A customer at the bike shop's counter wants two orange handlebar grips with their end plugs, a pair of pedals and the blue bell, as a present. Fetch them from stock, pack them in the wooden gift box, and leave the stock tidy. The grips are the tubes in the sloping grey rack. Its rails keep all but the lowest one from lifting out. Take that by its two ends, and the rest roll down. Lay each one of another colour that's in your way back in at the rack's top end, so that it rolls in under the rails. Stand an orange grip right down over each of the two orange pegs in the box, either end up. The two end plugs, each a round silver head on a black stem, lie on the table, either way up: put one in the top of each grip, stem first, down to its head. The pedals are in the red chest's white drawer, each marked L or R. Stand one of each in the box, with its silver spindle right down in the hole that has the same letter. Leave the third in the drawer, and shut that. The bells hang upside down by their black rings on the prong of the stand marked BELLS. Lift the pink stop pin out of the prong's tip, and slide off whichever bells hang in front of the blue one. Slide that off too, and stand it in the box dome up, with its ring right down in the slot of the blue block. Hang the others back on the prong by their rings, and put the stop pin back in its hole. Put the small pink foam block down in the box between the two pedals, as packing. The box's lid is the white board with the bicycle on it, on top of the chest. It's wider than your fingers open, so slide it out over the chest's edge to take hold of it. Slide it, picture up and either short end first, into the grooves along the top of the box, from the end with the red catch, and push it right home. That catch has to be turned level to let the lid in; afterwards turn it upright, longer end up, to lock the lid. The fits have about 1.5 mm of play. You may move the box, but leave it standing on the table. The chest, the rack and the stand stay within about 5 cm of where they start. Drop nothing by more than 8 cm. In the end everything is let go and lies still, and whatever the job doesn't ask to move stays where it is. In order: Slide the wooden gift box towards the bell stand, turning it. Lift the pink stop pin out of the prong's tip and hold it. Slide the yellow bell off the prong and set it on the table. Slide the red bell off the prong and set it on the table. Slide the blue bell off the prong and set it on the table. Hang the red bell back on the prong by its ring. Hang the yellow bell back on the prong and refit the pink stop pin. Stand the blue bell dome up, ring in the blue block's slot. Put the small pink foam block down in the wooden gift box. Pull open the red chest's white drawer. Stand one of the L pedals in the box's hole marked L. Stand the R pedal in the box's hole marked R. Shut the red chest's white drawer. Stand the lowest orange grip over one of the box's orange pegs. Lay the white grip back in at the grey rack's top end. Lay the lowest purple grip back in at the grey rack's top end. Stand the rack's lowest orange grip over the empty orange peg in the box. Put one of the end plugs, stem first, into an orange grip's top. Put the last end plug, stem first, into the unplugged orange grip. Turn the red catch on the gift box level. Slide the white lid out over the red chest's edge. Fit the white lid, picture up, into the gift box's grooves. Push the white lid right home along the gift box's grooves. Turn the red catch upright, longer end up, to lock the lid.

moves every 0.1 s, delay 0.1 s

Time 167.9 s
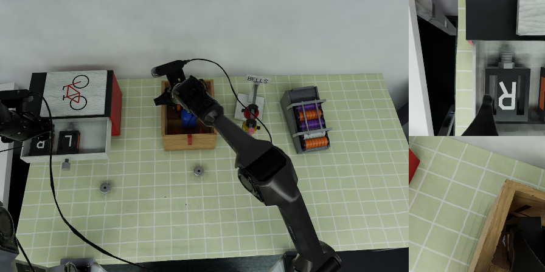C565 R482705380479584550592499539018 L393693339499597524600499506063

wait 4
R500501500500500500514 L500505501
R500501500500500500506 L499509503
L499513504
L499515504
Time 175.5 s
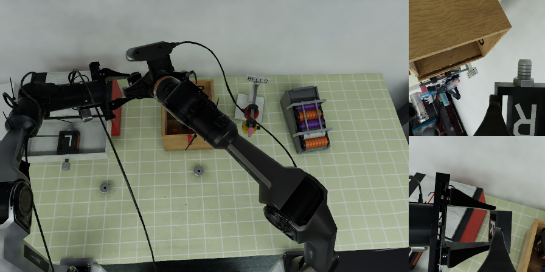C565 R468654360458562566589515543048 L456674365576545547470459586052

L512490505496498490490
L511490504497498491490
L511490503497499492490
L510491503498499493490
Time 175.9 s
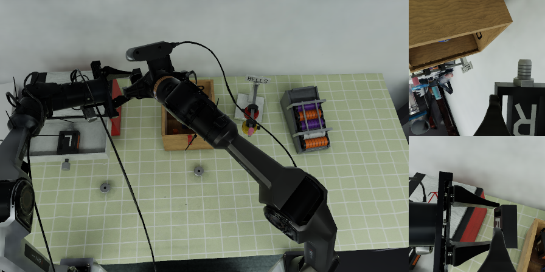C565 R468654360458562566589515543048 L458673366577542548465464587052

L508492502498499494490
L507493502499500495490
L507494501500500496490
L506494501500501497490
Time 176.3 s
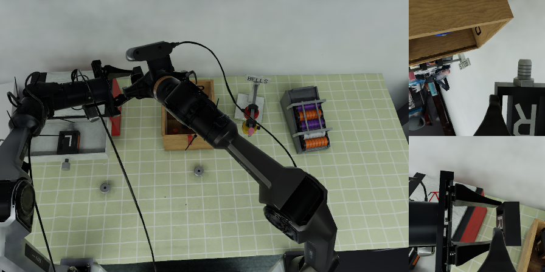C565 R468654360458562566589515543048 L458672367578540549463467587052

L506495501500501497490
L506495500500501497490
L506495500500501497490
L506495500500501497490
L506495500500501497490
L506495500500501497490
L505496500
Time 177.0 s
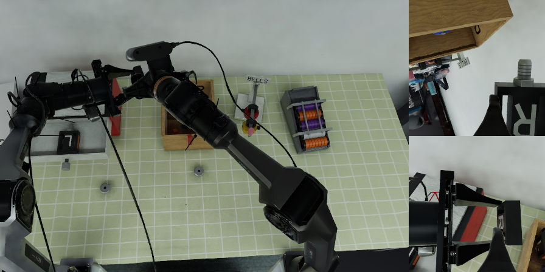C565 R468654360458562566589515543048 L459672367578540549462467586052

L504496500
L503497500
L502498499
L501499499
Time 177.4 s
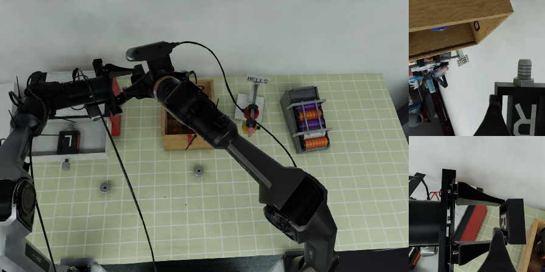C565 R468654360458562566589515543048 L460671367578538549462467586052

L501499499
L501499499
L501499499
L501499498
L501499498
L501499499
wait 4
R498506504
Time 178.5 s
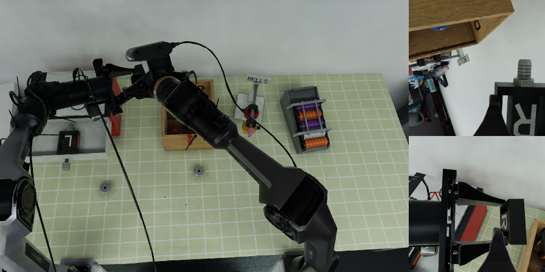C565 R468654360458562566589515543048 L460671367579538549462467587052

R495512509501499500500
R493515512
R492514513
R495510512
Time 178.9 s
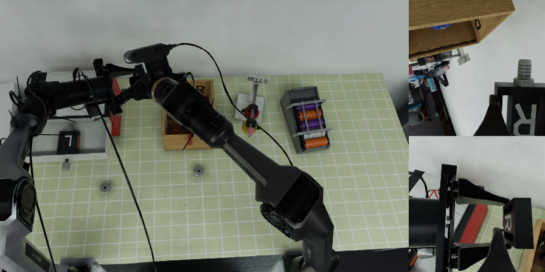C565 R466658361458562566589514544048 L460671367579538549462468587052

R496505511
R496502510502500502500
R496500510503500502500
R497501509
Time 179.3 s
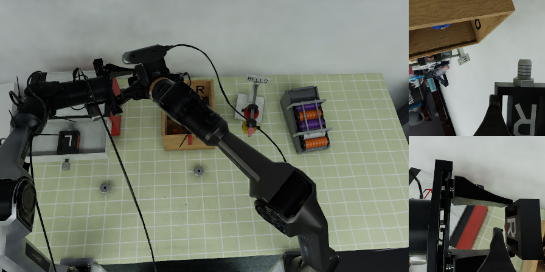C565 R465661363458563565589514544048 L460671367579538549462468587051

R497501509
R497501510
R498500509
R500498507
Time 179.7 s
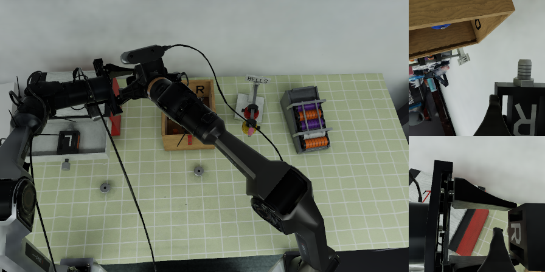C565 R463663365457562566588514545048 L460671367579538549462468587051

R501497505
R501496505
R501496504
R501496504502500501462
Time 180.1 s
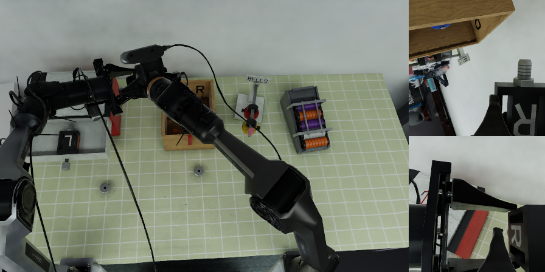C565 R463663366457562566588514544048 L460671367579538549462468587051

R501496504501500501462
R501496504501500501475
R500496503501500501493
R499496502501500501492
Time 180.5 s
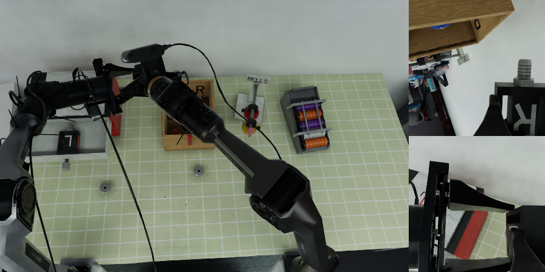C565 R463663366457562566589514544018 L460671367579538549462468587052

R500496503502500501492
R500497503
R499497502
R499497502
R500497502
R499497502
R499497502
R500497502
R499497502
R499497502
R499497502
R499497502
R500497502
R499497502
R500497502
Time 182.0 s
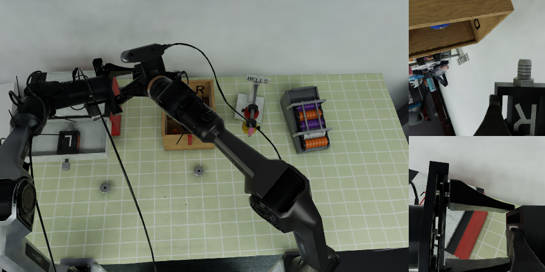C565 R463663366457562566589513545018 L460671367579538549462468586051

R500497502
R500497502
R500497502
R500497502
R500497502
R500497502
R500497501
R500497501
R500498501
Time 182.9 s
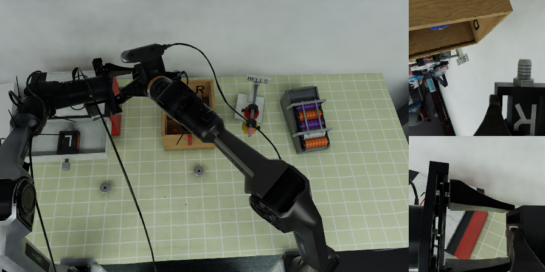C565 R463663366457562566588513545018 L460671368578538549462467586051

R500498501
R500498501
R500497501 L501500499499500500523
R500497501 L501500499499500500523
R500498501 L501500499500500500518
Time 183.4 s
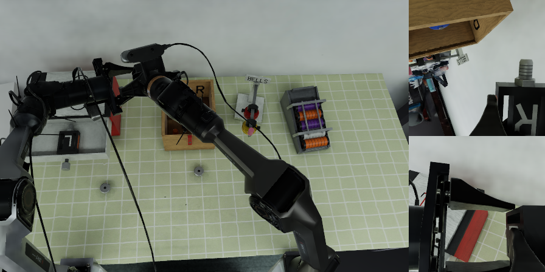C565 R463663366457562566588513545018 L460671368579538549462467586055

L497500501
R502501499 L495500503
R502501499 L495500503
R502501499 L495500503
R502501499 L484496497
R502501499 L473491490
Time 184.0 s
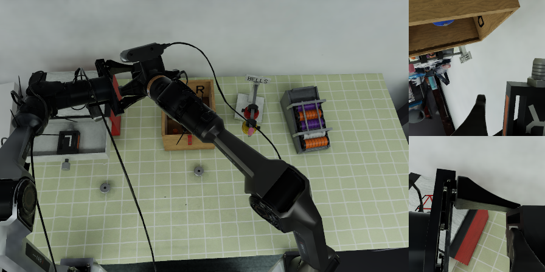C565 R463662367456560567588513546018 L461671367580537547463469587073

R502500499 L464490482503500505500
R502500500 L460492477505502509500
R502500500 L470496484504501508500
R511497496498503500490 L478505485506503513471
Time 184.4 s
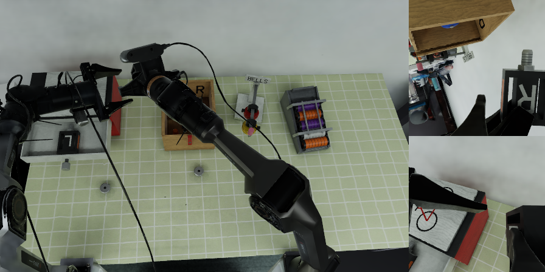C565 R463663367456560567588513545018 L453668360579539547465466587073

R520494492496505499490 L483512485509504517471
R530501499494509498490 L484514483510506520483
R537507508493513496490 L483514485511506520500
R535513512492513496490 L483511491510504518500
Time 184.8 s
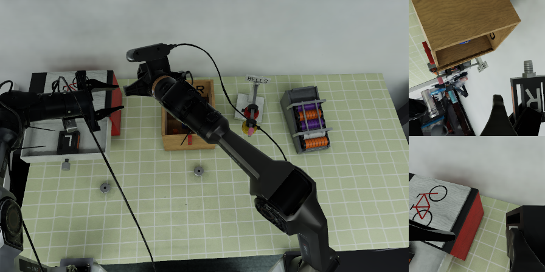C565 R468662366460563567590514540018 L450670353576548544478457587045

R538518513491514495490 L482511492510503517500
R538519513491515495490 L481511492510504518500
R533517512492514496490 L482509493510503516500
R536518512492515496490 L481509493510504517500
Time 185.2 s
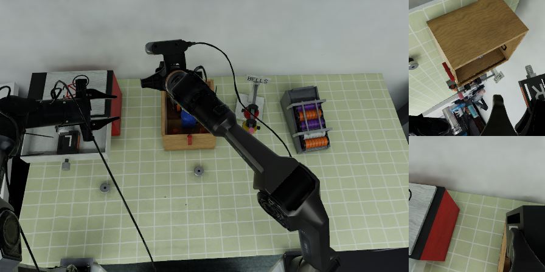C565 R479666371473569567596513525018 L447673348571557542493447585045

R538518511492516496490 L481509492510505518500
R534516509493514496490 L481508494509504516500
R537516508493515496490 L480509493510505517500
R539516508492516496490 L480509492511506518500
